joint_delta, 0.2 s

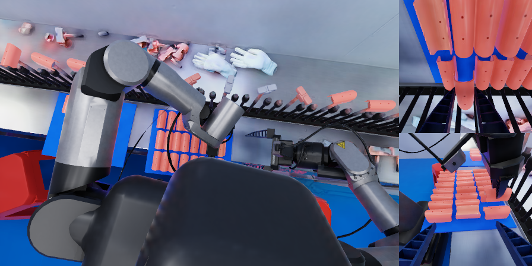R joints -17 -68 42 -95 42 -59 -21, 241 -132 100, -8 91 -41, 100 9 -1, 99. L joints -102 29 -104 -109 -111 -63 -28, 322 3 75, 25 2 -97, -13 99 -1, 30. Camera 122 20 864, 18 4 -98, 23 -97 0

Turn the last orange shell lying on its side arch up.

R500500500500500500500501 L512488491505485502488495
